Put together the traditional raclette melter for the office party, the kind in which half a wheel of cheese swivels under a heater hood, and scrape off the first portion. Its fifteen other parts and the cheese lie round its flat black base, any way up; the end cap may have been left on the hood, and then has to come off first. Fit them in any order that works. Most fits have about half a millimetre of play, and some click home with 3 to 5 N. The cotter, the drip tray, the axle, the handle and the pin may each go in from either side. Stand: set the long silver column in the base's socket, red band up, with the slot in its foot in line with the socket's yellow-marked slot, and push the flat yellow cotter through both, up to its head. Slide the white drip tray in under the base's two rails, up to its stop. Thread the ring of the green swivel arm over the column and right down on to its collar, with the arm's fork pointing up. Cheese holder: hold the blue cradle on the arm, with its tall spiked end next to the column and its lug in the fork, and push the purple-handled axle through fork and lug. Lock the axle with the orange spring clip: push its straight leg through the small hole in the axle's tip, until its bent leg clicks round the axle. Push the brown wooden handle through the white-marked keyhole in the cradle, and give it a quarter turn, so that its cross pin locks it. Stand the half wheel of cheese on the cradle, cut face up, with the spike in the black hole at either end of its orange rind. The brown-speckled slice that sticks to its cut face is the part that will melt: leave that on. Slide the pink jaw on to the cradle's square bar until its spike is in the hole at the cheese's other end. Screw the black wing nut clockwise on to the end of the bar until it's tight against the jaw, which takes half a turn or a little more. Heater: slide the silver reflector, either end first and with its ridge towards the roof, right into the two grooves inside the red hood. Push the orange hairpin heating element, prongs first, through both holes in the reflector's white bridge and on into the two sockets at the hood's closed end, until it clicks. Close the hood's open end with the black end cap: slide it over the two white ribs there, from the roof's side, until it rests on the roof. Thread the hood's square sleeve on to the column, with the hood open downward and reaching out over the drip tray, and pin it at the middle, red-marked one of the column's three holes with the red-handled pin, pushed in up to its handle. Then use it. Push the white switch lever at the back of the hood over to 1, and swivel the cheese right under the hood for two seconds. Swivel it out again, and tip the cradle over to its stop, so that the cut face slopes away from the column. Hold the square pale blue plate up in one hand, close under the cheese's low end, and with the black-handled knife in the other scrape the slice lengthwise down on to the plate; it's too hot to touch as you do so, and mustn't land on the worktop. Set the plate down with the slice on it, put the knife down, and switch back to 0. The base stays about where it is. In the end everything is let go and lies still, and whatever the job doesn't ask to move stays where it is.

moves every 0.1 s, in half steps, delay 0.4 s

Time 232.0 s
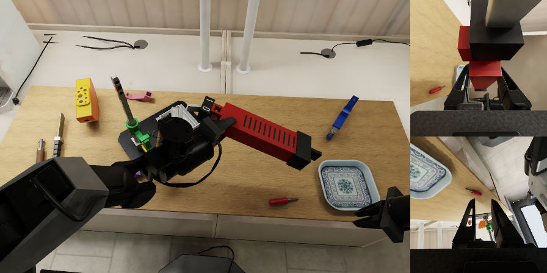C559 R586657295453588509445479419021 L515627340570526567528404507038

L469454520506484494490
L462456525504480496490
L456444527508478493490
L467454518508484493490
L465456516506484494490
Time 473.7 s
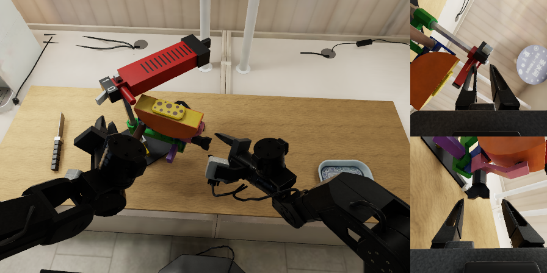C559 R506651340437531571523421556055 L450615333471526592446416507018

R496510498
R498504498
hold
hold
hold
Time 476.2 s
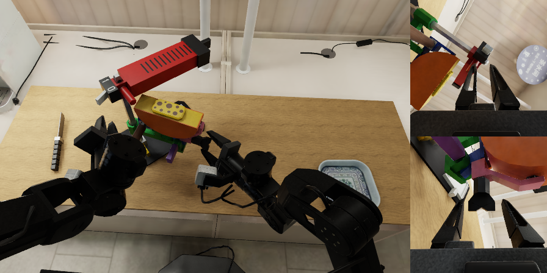C559 R501654345438515577522409536049 L450615333471526592446416507018

R500502500500500500490
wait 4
R502498500490500505490
R502498502480498507490
R502498502472498508490
R502498502468498508490
R502496502467498508490
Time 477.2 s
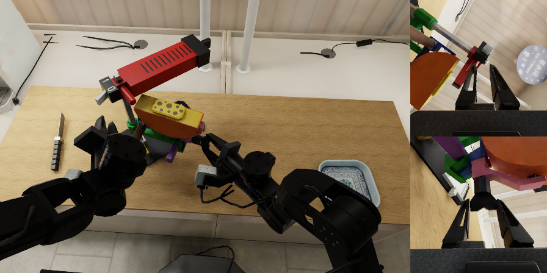C559 R501654345439516577524411537038 L450615333471526592446416507018

R502496502467498510490
R502494502467498510490
R502492502467500510490
R502492504469500510490
R502492502469498512490
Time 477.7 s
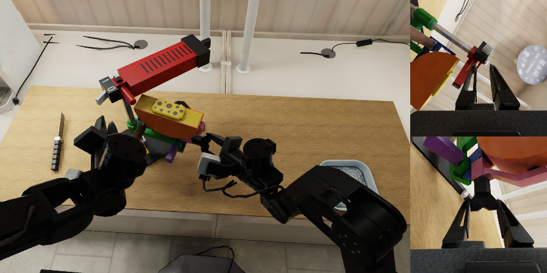C559 R501655345435530570530425559038 L450615333471526592446416507018

R502492502469498512490
R502492504469498510490
R502496504467498510490
R502498502467498510490
R502498504467500510490
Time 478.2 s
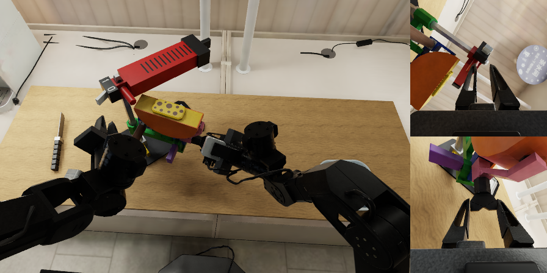C559 R501655344430544556535453581038 L450615333471526592446416507018

R502498504467500512490
R502496504469498512490
R502496504469498510490
R502496504467500510490
R500496504467500510490
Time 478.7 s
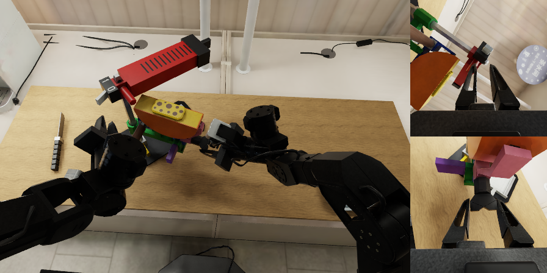C559 R500655343425551542537481591038 L450615333471526592446416507018

R500496504469498512490
R502496504469498512490
R502496504469498510490
R502496504467500510490
R502496504467500512490
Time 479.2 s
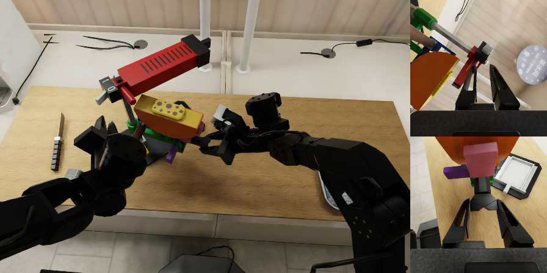C559 R500655343418553522535516592038 L450615333471526592446416507018

R502496504469498512490
R502496504469498510490
R502496504467498510490
R502496502465500512490
R500500500500500500490
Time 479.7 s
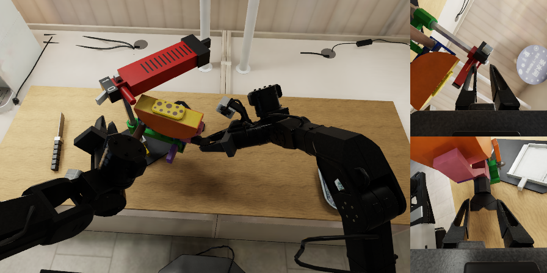C559 R500655343413548505531546583038 L450615333471526592446416507018

R500500500500500500490
hold
hold
hold
hold
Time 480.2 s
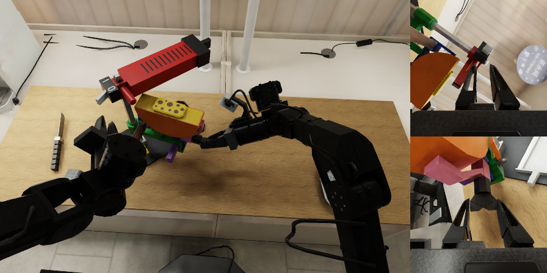C559 R500655343410544497527560576038 L450615333471526592446416507018

R500500500498500500514 L496498526500500500481
R500500500500500500512 L492496553502500498481
R502500502502500500507 L491498541502498498495
R502496502 L493500515
R524482502
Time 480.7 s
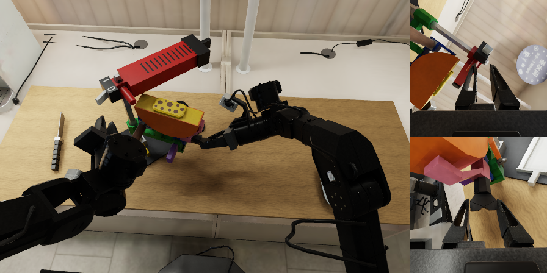C559 R500655343410543496526561575039 L451615334472526592446416507012

R546470503
R561474508496508498500
R563480514494516494500
R561490512489522491500
R563498512483526489500
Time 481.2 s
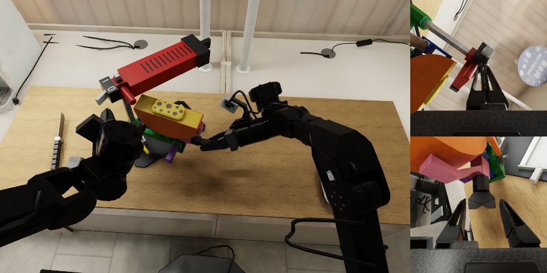C559 R503655342410544494526562574048 L450615340472526592445417507000

R569500509483530489500
R573500507483532489500
R572500503483532489500
R570502503483532491500
R568504499485532491500
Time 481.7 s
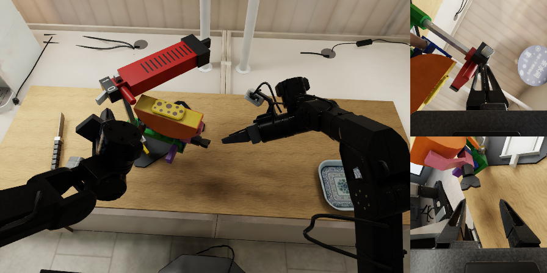C559 R518653345414551506544567559048 L450615340472526592445417507000

R570504497485532491500
R568504493483532493500
R568504491483534493500
R567506487485534493500
R567506485485534493500
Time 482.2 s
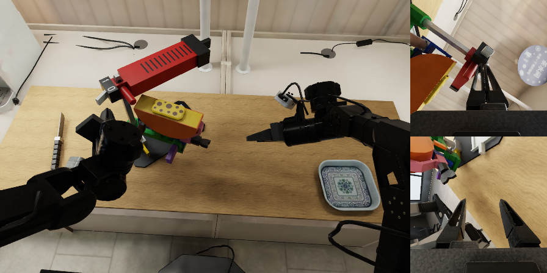C559 R535654345423560520563570533048 L450615340472526592445417507000

R565508483486534495500
R565508481486534495500
R563510478486534495500
R563508478488534495500
R560510474488534497500
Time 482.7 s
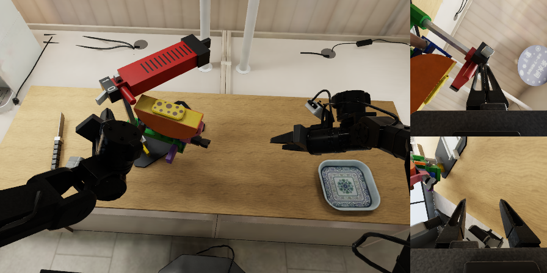C559 R551656342434568532572569501048 L450615340472526592445417507000

R560510472488536497500
R558512468488536497500
R556510468488536497500
R556512466490536497500
R554512464490536499500
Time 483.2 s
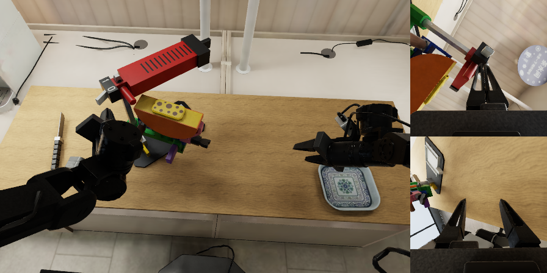C559 R564659337447575540571565472048 L450615340472526592445417507000

R551514460490536499500
R551514460490536499500
R549512458492536499500
R549514456492536499500
R545514455492536499500
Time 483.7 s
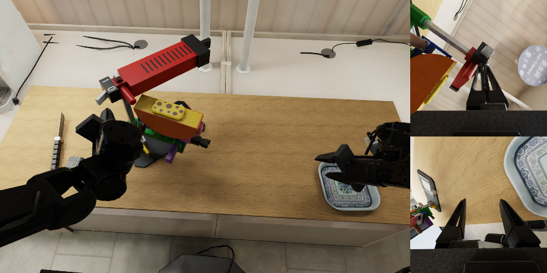C559 R579663328464581546556558441048 L450615340472526592445417507000

R543516455492538499500
R541516453494538498500
R537516453494534498500
R524508468496522500500
R520506475498518500500
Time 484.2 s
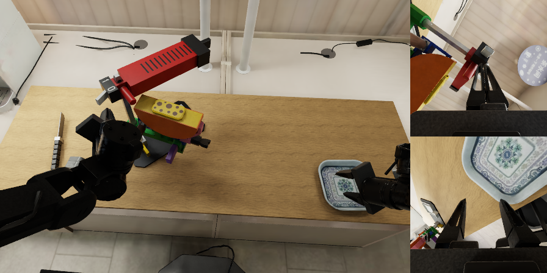C559 R589667319478585548536553423048 L450615340472526592445417507000

R522508476498520498500
R520510473498520498500
R515508479500516500500
R513506485500512500500
R511506487500510498500
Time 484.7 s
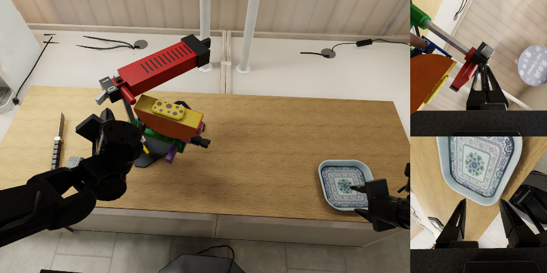C559 R597671310491588547515548414048 L450615340472526592445417507000

R511506489500510498500
R509508487498510500500
R511508489498510500500
R511508489500510498500
R508504493500506498500
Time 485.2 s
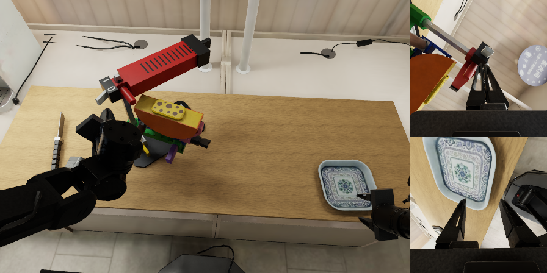C559 R599673306496588547505547412048 L450615340472526592445417507000

R502502496
hold
hold
hold
L498502506
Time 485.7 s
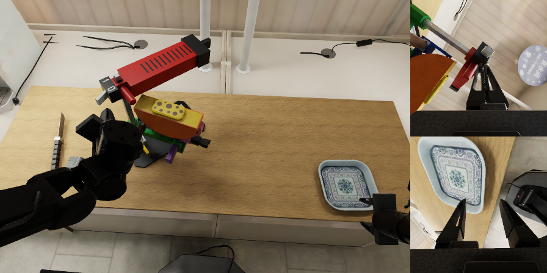C559 R601674305499588547500547412048 L450615340472526592445417507000

L497506510
L495506510
L493508513
L493510515
L493510513
L495508512
L495506514
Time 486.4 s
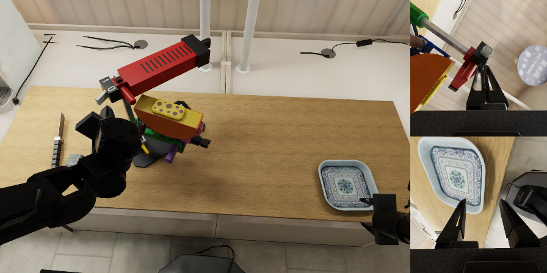C559 R601674305499588547500547412048 L449615342473525593445417507000

L497504514
L493504513
L491506511
L491508509500498502500
L488508507
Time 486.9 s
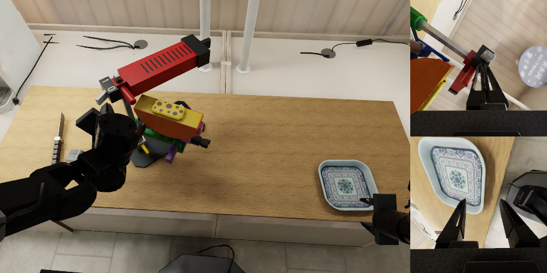C559 R601674305499588547500547412048 L448616345472526593445417507000

L486504505
L484500503
L484500505
L482500505
L482500505
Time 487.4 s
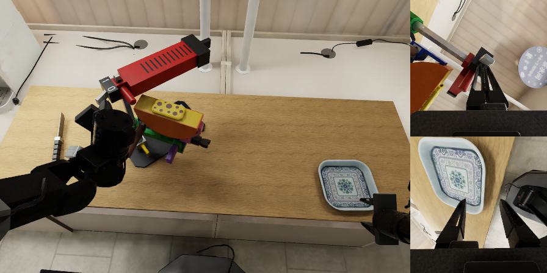C559 R601674305499588547500547412048 L446617347472525593446416507000

L482502505
L480500507
L480500507
L482502507
L483500511
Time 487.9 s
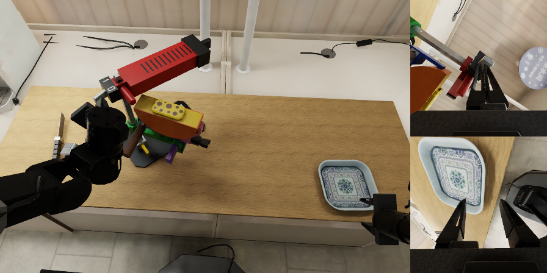C559 R601674305499588547500547412048 L445617348473526593446416508000

L485500511
L485500511
L487502513
L487502513
L487502513
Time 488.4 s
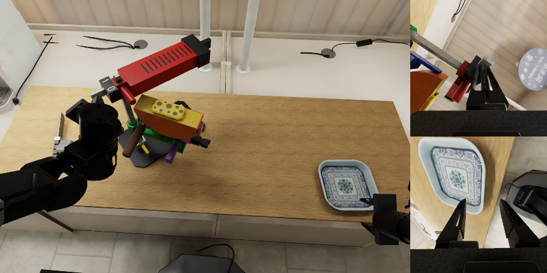C559 R601674305499588547500547412048 L442616350473526593446416508000

L487502515
L489502513
L493502509
L494502504
L494500504
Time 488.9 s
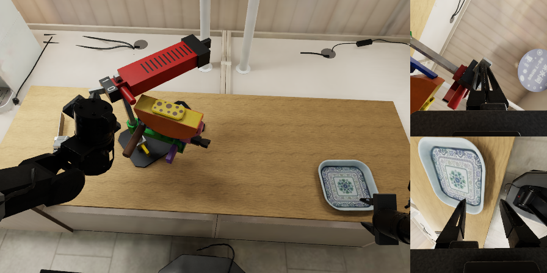C559 R601674305499588547500547412048 L440616352473526593446416507000

L494500502
L494500502
hold
hold
hold
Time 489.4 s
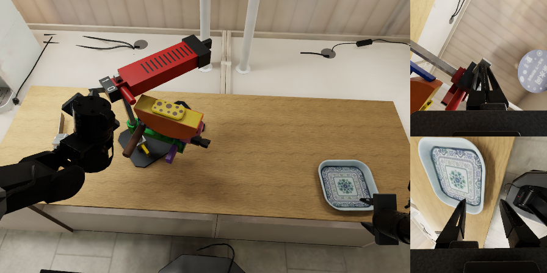C559 R601674305499588547500547412048 L439617353473526593446416507000

hold
hold
hold
L508496471
L516492443
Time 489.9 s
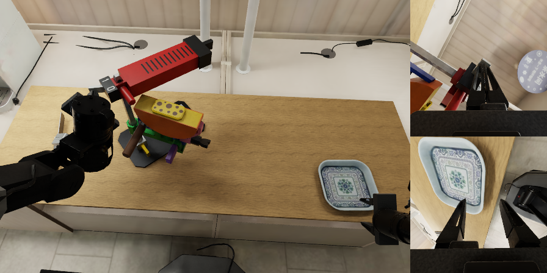C559 R601674305499588547500547412048 L439617353472526593446416507000

L523492450
L522502468493514509500
L516514477483520517500
L511522483479522521500
L508520493482524523500
L504526498482524523500
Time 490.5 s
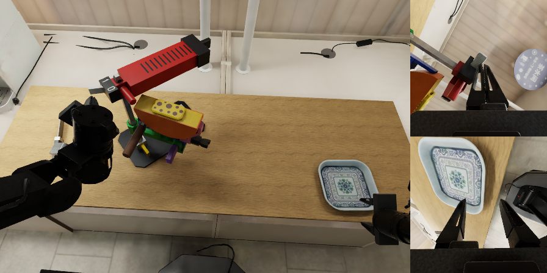C559 R601674305499588547500547412048 L441615346472525593448415508000

L504528498482524523500
L506528498484526523500
L506526498483526521500
L504526496485526521500
L504524494485526521500
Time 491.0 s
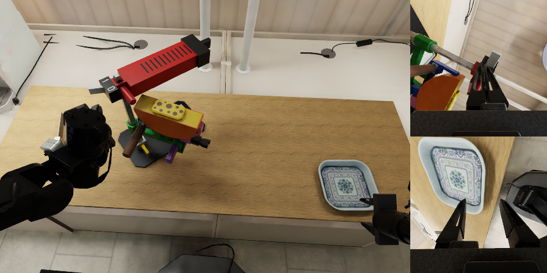C559 R601674305499588547500547412048 L443620345485536592471409531000

L503526492485528521500
L505524492487530521500
L505526490489530521500
L503526488489530519500
L503524486489530519500
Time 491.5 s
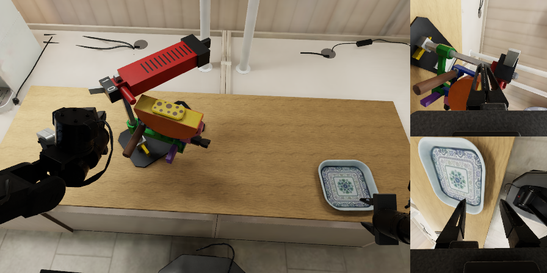C559 R601674305499588547500547412048 L443626346497545589497411545000

L503522484491530519500
L505522482493532519500
L505522482493534517500
L505520480493534517500
L505520480495532516500
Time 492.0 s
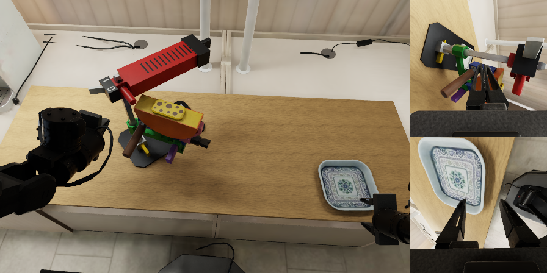C559 R601674305499588547500547412048 L444632344513554583530418549000

L506518477497534514500
L506518475499536512500
L504516474501534512500
L504516472503534512500
L506512472505536510500
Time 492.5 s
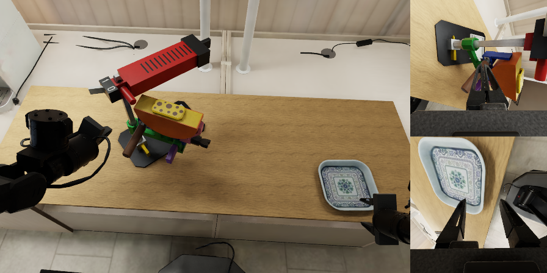C559 R601674305499588547500547412048 L445636341527559576554426539000

L506512472505536510500
L506508472507534510500
L506508470507534508500
L504506478502520504500
L505506482504516502500
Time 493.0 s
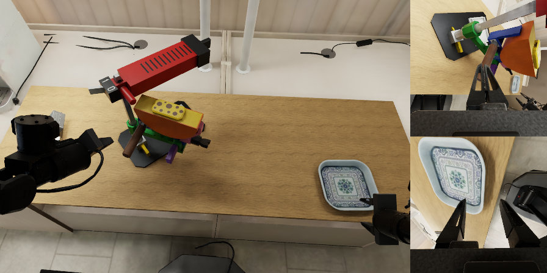C559 R601674305499588547500547412048 L447640335545561566573433512000

L511506479508524501500
L507508479506522502500
L509508485506518502500
L513510489504518502500
L517514491504518502500
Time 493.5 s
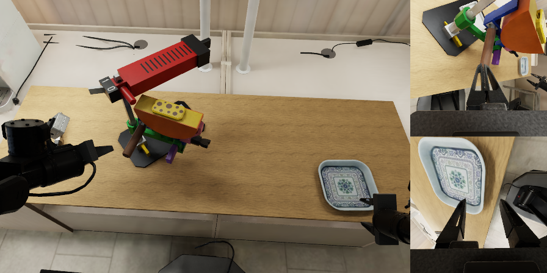C559 R601674305499588547500547412048 L447641331554559559577436494000

L514510493502510500500
L509506491
L507502491
L505500492
L505500492
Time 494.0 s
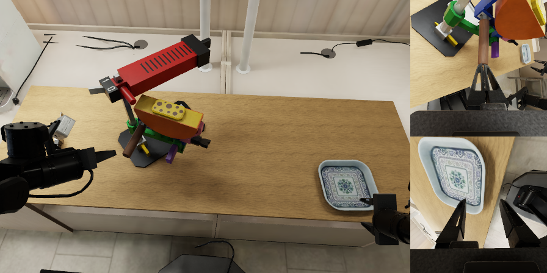C559 R601674305499588547500547412048 L449642329561557555576439478000

L508502493
L506502496
L504500496
hold
hold
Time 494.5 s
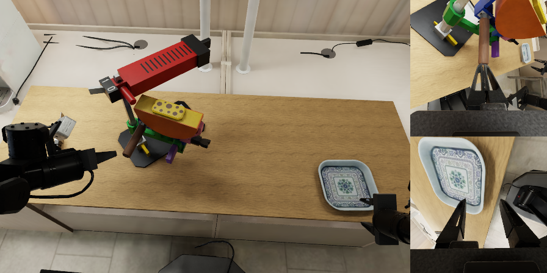C559 R601674305499588547500547412048 L449643329562557555576439478000

hold
L500500500500502500538
L500500500500502500538
L498500500500500500526
L500500500500500500507
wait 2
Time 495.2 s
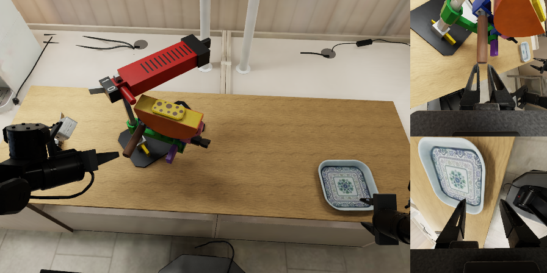C559 R601674305499588547500547412048 L450643328563556554575438477021

hold
L511508509502502504500
L521514517504504504500
L525518518502504504500
L515512509
L513508507
L511508509
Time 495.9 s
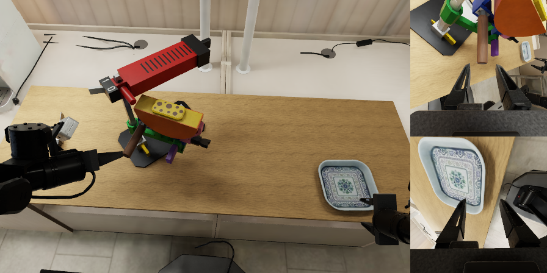C559 R601674305499588547500547412048 L451644329563557554576440475038

L513510509
L511512509
L511510509
L511510509
L509508507
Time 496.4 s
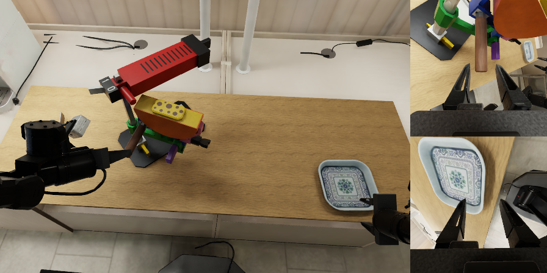C559 R601674305499588547500547412048 L454646331562557553576441474038

L504504504
hold
hold
hold
L502500502500500500480
